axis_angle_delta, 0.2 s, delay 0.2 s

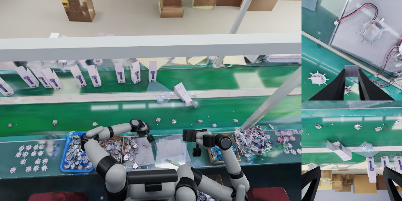R 281 -253 311, 57 1 -82, 1 100 2, 89. L 394 35 55, 2 0 -100, -55 83 -1, 17. Camera -117 23 1246, 56 -4 -83, -4 -100 2

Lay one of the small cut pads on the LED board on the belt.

left position: 8.6 3.7 -1.7; rotation: -0.03 0.98 -0.17 1.2; gripper: 1.2
